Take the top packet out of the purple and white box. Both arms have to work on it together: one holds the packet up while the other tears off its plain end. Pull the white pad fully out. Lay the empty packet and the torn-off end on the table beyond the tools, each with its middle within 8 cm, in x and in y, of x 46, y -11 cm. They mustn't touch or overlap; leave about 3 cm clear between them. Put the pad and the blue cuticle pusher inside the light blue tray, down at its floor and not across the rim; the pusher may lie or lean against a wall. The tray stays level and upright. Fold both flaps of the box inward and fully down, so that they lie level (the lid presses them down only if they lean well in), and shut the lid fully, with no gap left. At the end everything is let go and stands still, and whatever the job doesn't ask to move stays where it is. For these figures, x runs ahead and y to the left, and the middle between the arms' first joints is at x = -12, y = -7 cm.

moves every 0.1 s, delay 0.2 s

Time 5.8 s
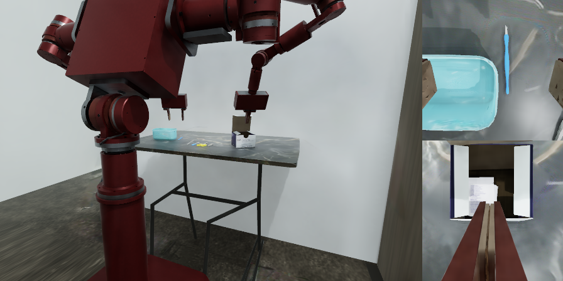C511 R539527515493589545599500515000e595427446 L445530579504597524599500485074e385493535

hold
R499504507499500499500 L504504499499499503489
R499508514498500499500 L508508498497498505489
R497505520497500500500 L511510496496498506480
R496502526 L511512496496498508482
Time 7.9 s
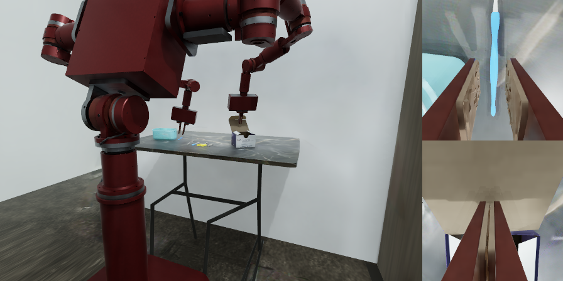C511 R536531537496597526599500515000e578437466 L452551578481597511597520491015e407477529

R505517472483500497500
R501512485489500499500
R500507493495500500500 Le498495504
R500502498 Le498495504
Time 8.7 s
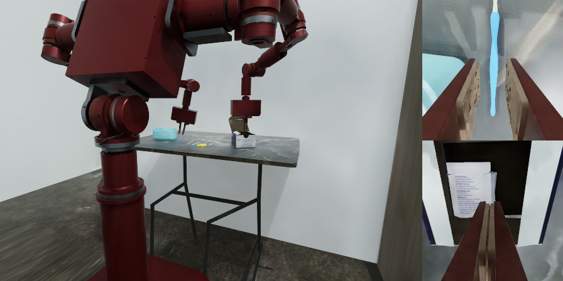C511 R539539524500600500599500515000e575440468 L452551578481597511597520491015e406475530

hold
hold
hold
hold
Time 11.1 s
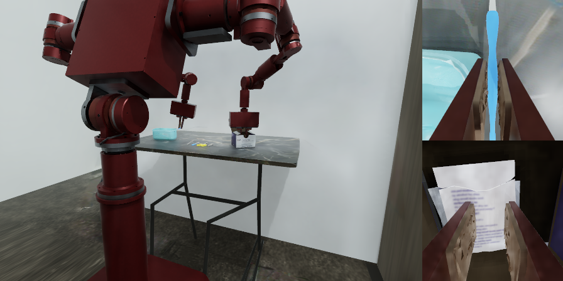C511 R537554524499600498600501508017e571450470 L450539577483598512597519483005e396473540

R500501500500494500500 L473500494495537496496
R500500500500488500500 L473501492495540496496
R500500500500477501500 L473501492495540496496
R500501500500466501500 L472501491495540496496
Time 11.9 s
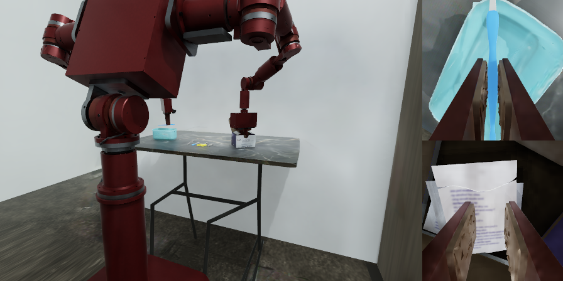C511 R537554525499600499572502570017e571452470 L431537573507600504522503402005e360478552

R499500501501459500500 L493502495498506500496e495505498
R499500500501456501500 L496503495
R499501500500456501500 L498502496
R499501501500456501500 L498502496
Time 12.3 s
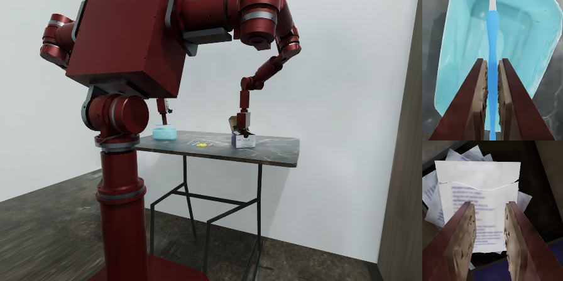C511 R537554526499600499514501599017e571452470 L429537572510599502511500401005e355479552

R500500501500459501500 L497502496
R500500501501463500500 L498501498
R500501501501464500500
R501501501500464501500
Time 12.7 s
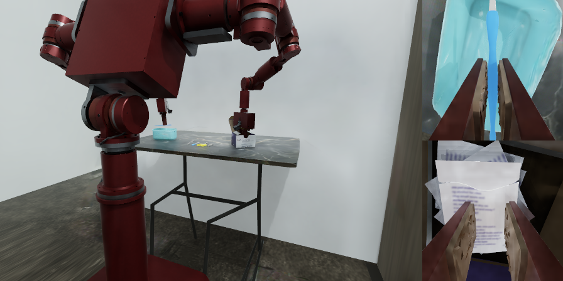C511 R537554526499600498451501587017e571453470 L429537572510600501511500401005e355479552

R501500500500475501500
R500500500500486500500
R500497500500495500500
R501493500
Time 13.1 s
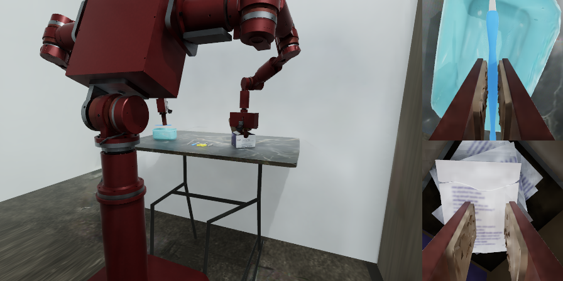C511 R537554526498600498420500560017e571453471 L429537572510600501511500401005e355479552

R500495500498512503511
R500498499496522506511
R500499499496527508514
R500498499495531508512
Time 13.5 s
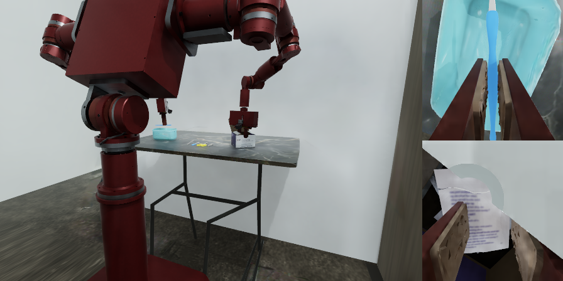C511 R536552526494600496431498572027e572453470 L429537572510600501511500401005e355479552

R500498499495530508514
R500499500495529508512
R501499500496522506507
R500499499498514504505
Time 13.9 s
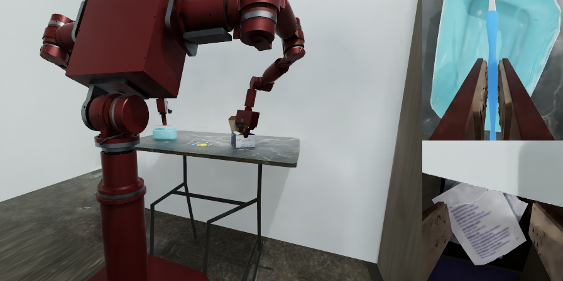C511 R536552526479598495472499596051e575456467 L429537572510600501511500401005e355479552

R500500500499507502500
hold
hold
hold
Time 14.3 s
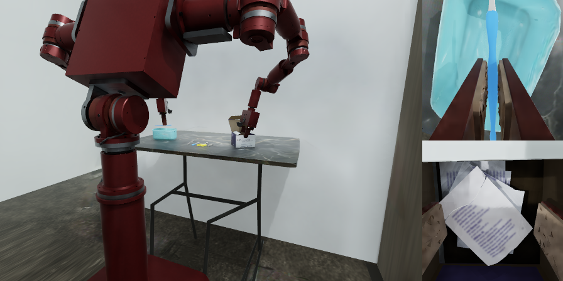C511 R537551526475597496485500599055e577457465 L429537572510600501511500401005e355479552

R500501499501497498495
R501501499502493496494
R501502499502488493484
R501502499503484490486
R501502499504483490483
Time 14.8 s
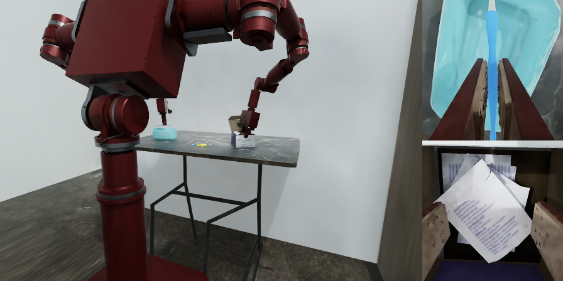C511 R538552525481598496476499597041e576456466 L429537572510600501511500401005e355479552

R502502499503483490485
R501501499502487492489
R500501499502491495491
R501501500501496498500
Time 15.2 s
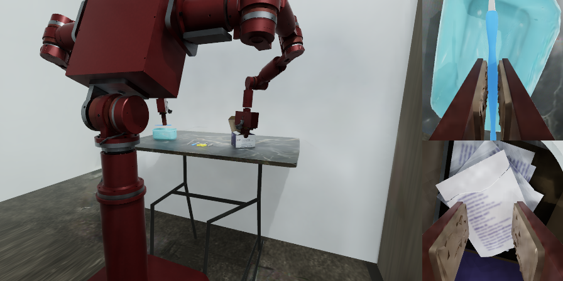C511 R538553525496600497453501588021e573453469 L429537572510600501511500401005e355479552

hold
R500503500
R499507500
R499505500
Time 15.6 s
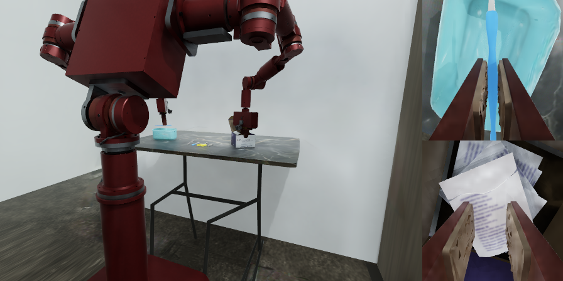C511 R538553524498600498450501586018e573452469 L429537572510600501511500401005e355479552

hold
R500501500500505499500
R500500501500511499500
R500500501500523500500
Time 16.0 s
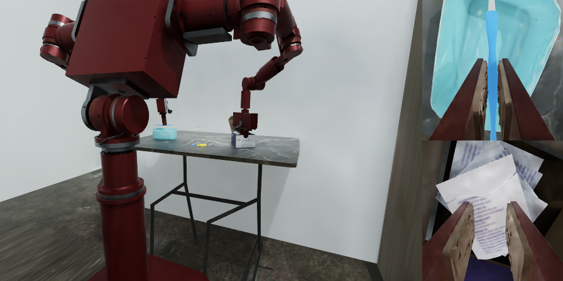C511 R538554525499600498452501588018e572453470 L429537572510600501511500401005e355479552

R500501501500534500500
R500501501499536499500
R500501501499536499500
R500501501500525500500
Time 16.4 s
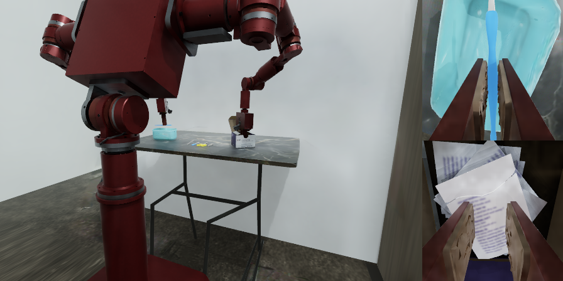C511 R537554525498600499497501600018e572453470 L429537572510600501511500401005e355479552

R500500500500514500500
R500496500500505500500
R500493500500499501500
R500495500500491506515
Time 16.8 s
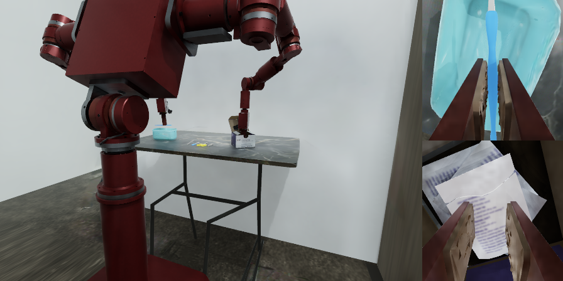C511 R537554526498600499523501597018e572453470 L429537572510600501511500401005e355479552

R499497500501485510515
R499498500502484512518
R499498500502482513515
R500499500501486510511
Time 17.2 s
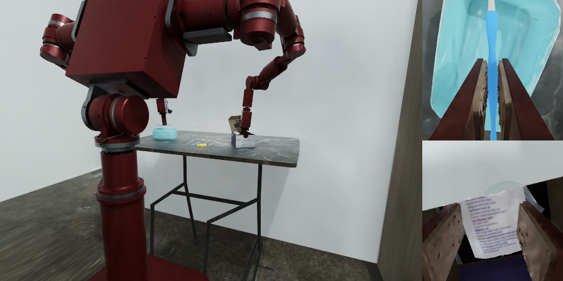C511 R536552525486599498501502600045e575454467 L429537572510600501511500401005e355479552

R499499500500490507508
R499499500500495504500
hold
hold
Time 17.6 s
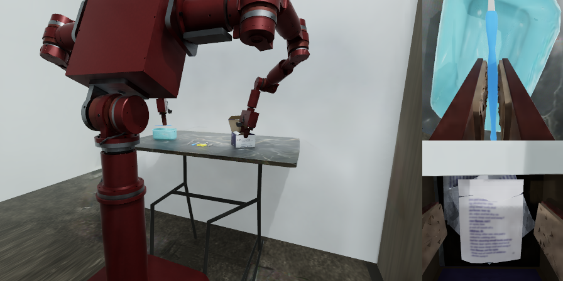C511 R536551526475597496484500599056e577457465 L429537572510600501511500401005e355480552

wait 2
R501501500500500496500 L499509498
R502502500501500492500 L498518497
R503502501502500490500 L498530498
R502503501502500489500 L499539500
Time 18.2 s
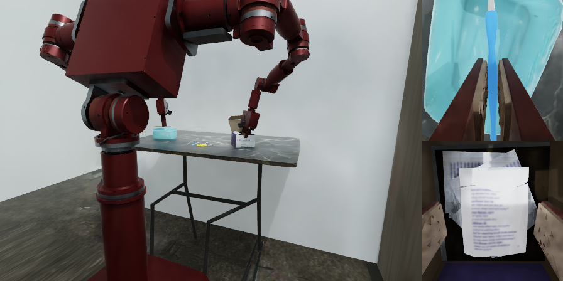C511 R538552525480598497486500599056e577456466 L428541571509600501511500401005e354482551

R502503501502500488500 L499531499
R502502501502500488500 L499519499
R501504501501500493500 L500509500
R500507501 L500502500
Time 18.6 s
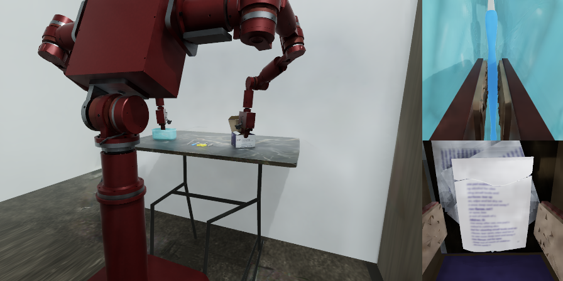C511 R539554526498600500487500599056e574453468 L428553571509600501511500401005e353486548

R501504500
hold
hold
hold
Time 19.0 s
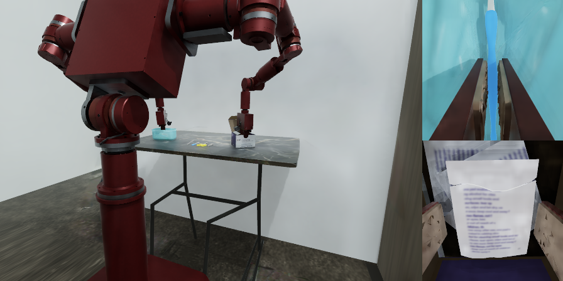C511 R538555526499600500486500599056e572453470 L427554571509600501511500401005e353487548

R500501500 L500500500501500500514
L500500500501500500510
R500501500500500499480
R500501500500500499480
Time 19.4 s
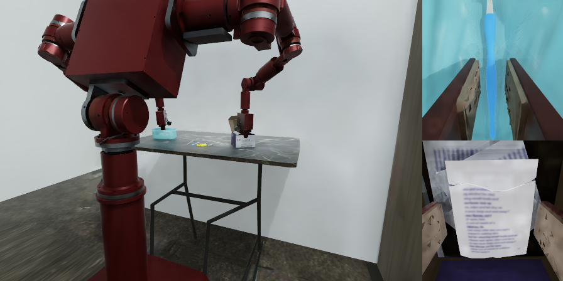C511 R538555526499600500486500599056e572453470 L427554571509600502511501401017e353487548

R499500500500500500491
R500500500500500500491
R500500500500500500491
L500492500
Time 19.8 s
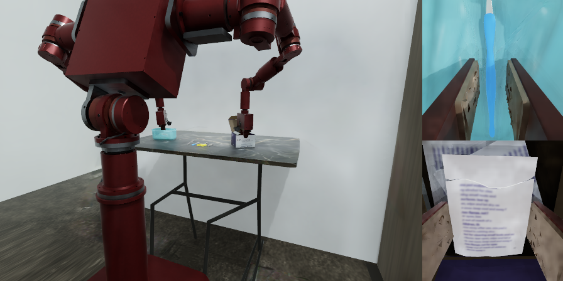C511 R538555526500600500486500599045e572453470 L427554571509600502511501401016e353486548

L500484500
R500494500 L501469500500499500500
R500488500500500501490 L502456499
R502485501499500509490 L511461491496494497500
R504484501498499515490 L520469484492488495500
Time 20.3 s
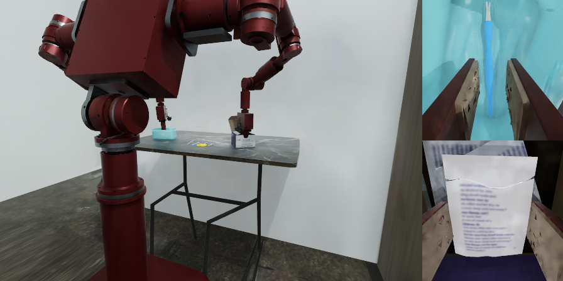C511 R538553526500600500486500599045e573453469 L428542570509600502512501401016e354483550

R504484500497500516490 L529478476489484493500
R502484500497500517490 L535484470487480491500
R499485500498501516490 L537486468486479490500
R497486499498501515490 L537486468486479490500e511520488
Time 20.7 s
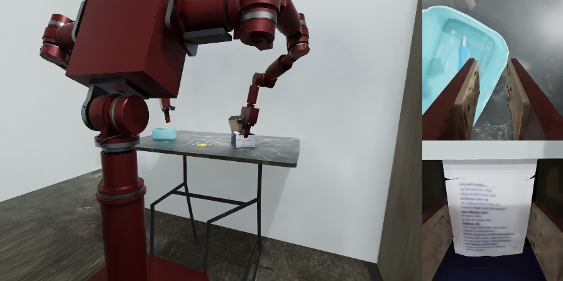C511 R538546526475597496483500599045e578454465 L439531561521597490536483409016e359482550

R491484496498500515490 L536486467486478490500e511523486
R487483495497501514490 L536486467486478490500
R479479494498501515490 L536486469486478490505
R471475492498501516490 L537487468486478489505
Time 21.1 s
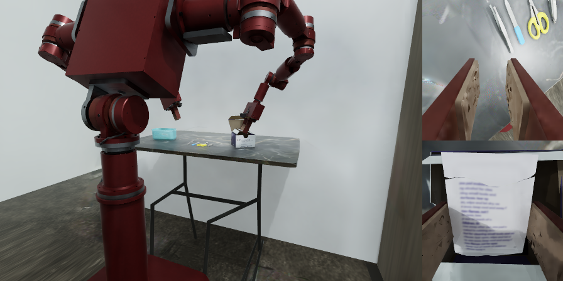C511 R535539525455589493485500599045e581457462 L455525547541589480560457433016e363490545

R461482497499507513490 L536487468486479490500
R453490505500513510490 L536486469486480490500
R450496509500515508490 L533492473489484492500
R449500511501517506490 L529499477492488494500
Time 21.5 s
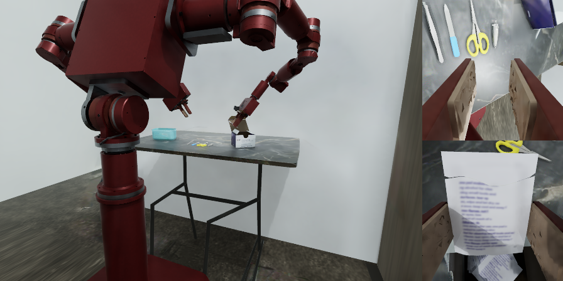C511 R519531524437578498496500600045e583460459 L472518533562576479569435467020e367499537

R451501511501517505490 L521505486496494497500e513514481
R455500511501515505490 L514511493e511508487
R469500508501510503490 L507507497
R481500504500506501490 L502501499
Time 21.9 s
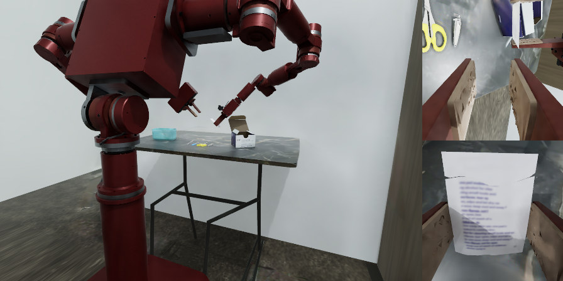C511 R500531529433573514520500598045e584464458 L481519527568571481568429480020e371505530

R491500502
hold
hold
hold
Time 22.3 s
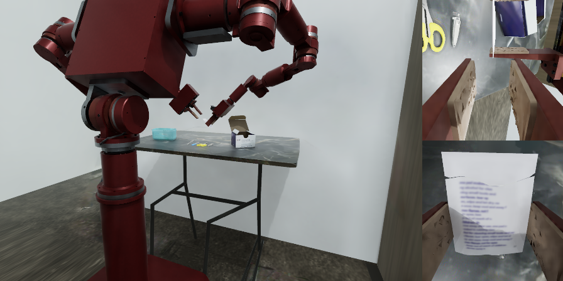C511 R493531530433571519528501596045e582465459 L482520526568571481568430480020e373506529

L504504500
L508508499499500500500
L509508498498501499500
L509508497
L505505498
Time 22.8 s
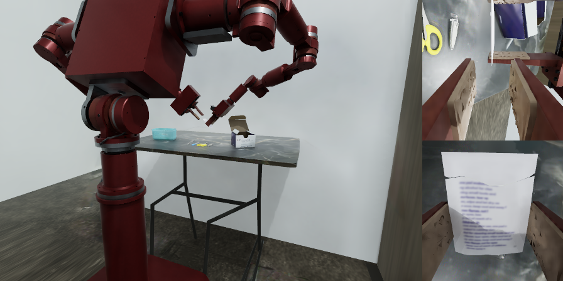C511 R493531530433571519528501596045e582465459 L485523527568570480568429480020e374506528

hold
hold
hold
L502502500499501500492
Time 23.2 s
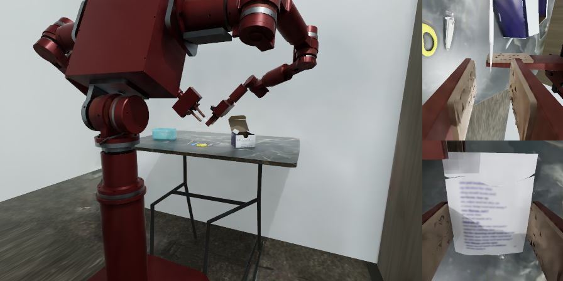C511 R493531530433571519528501596045e582465459 L486524526568570479567429480020e375506528

L503503499499502500492
L502502499500501500485
L501501500500500500487
hold
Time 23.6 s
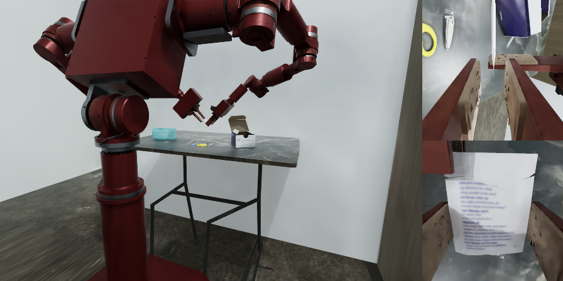C511 R493531530433571519528501596045e582465459 L487525526568570477567429480002e375506528

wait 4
L497497501
L495494502
L493492503
L491490505
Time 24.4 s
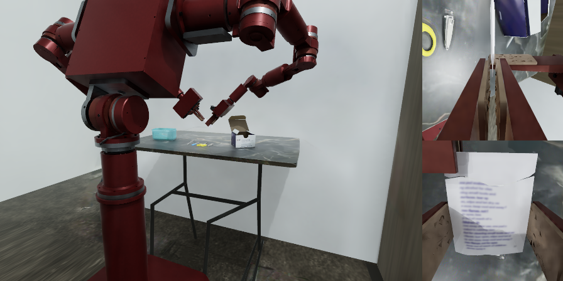C511 R492531530432571519528500596045e582465459 L486524525567570477567429480002e374506528

L490490511
L491490516501499501499
L499505525502498503499
L507519533503497505499
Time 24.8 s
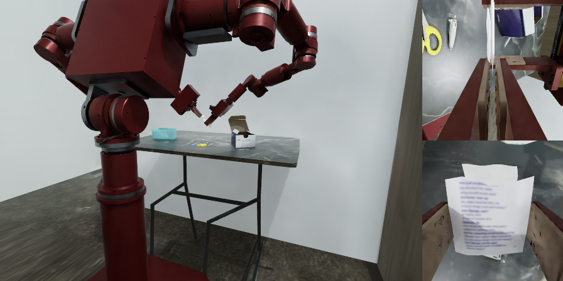C511 R492531530432571519527500596045e582465459 L482520530568570478567429480002e374504531

L511527538504496506499
L513531542505496506499
L514532542505495506499
L515532540505495506499
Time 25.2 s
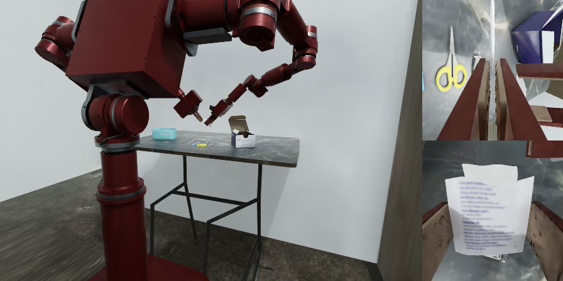C511 R492531530432571519527500596045e582465459 L486532547562577486575436480002e378499534

L516532533503497504499
L517531526501499502499
L513522516
L509513508
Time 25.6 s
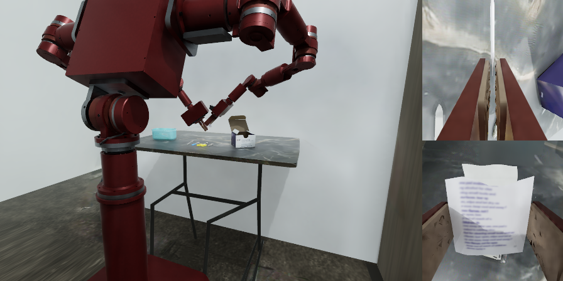C511 R492531530432571519527500596045e582465459 L492546562557582493579443480002e386494534

L505506503
Le500496503
Le498497504
hold
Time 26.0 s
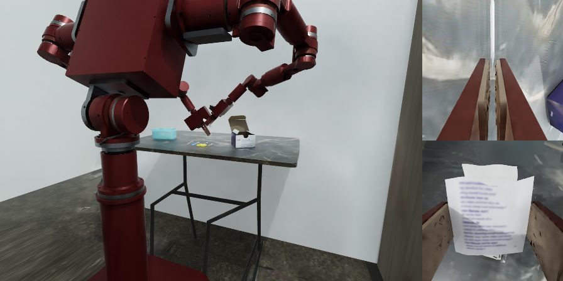C511 R492531530432571519527500596045e582465459 L495550563557582492579442480002e391491533

hold
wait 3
L500506500
L500513500
L499514500
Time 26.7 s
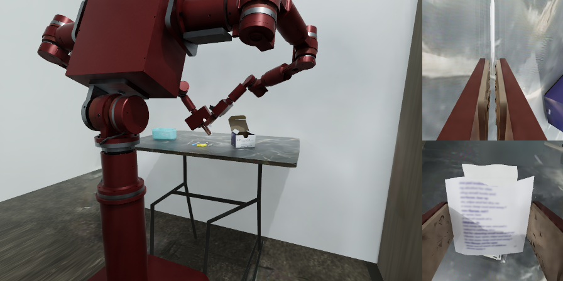C511 R492531530432571519527500596045e582465459 L495550564557582493579442480002e391490533

L499515500500499501499
L500509500501499501514
L501502499501500500513
hold
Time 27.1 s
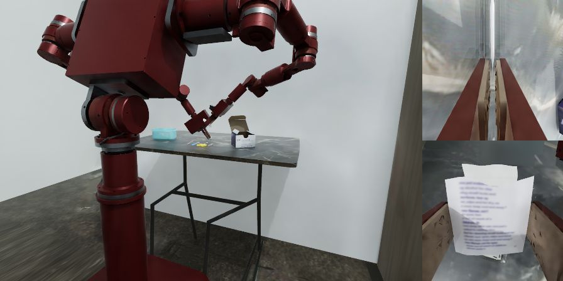C511 R492531530432571519527500596045e582465459 L494556564557582494580443481012e392491532

hold
hold
hold
hold
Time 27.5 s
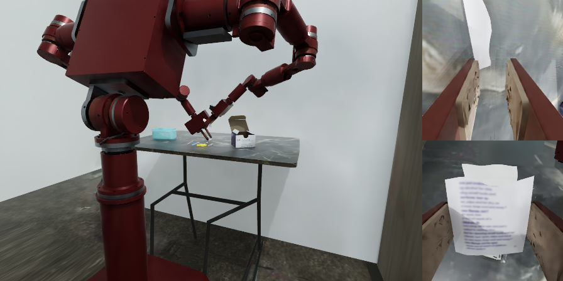C511 R492531530432571519527500596045e582465459 L495556564557582494580443481016e392492532

hold
L495494497
L490488494
L486476487498502498500e472505514
L484464479497503496500e467504515
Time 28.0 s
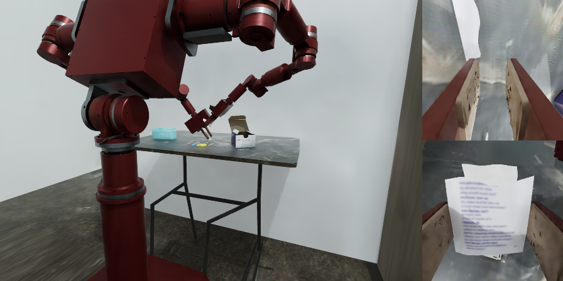C511 R492531530432571519527500596045e582465459 L494552562558582494579442481016e388493533

L484456475497503495500
L486453471496504495500
L487453471496504495500
L489452470496504494500
